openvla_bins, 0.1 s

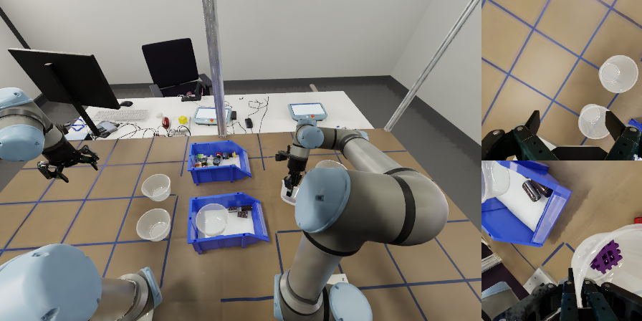R 214 144 861, -16 95 26, 65 -9 75, 7. L -565 52 705, -2 64 76, 82 -43 38, 90. Camera 901, 0 -68 -74

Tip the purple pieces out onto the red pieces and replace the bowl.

128 124 127 128 118 129 19 128 128 128 128 128 128 255
